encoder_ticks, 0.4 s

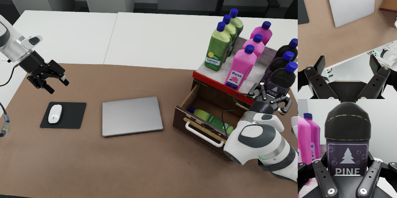R joints 15 -21 -2 -155 -127 108 145, 545 -446 326, 81 -56 19, -57 -82 0, 73. L joints 33 -4 -22 -103 -31 80 15, 479 386 310, -19 -54 -82, 5 -84 55, 88. Camera -4 -7 924, 60 6 -80, 8 -100 -1
2223,1804,2027,284,599,3281,3695,73,2419,2005,1799,880,1698,2960,2215,88

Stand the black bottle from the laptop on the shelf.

2218,1822,2019,312,550,3300,3717,52,2419,2005,1799,880,1698,2960,2215,88
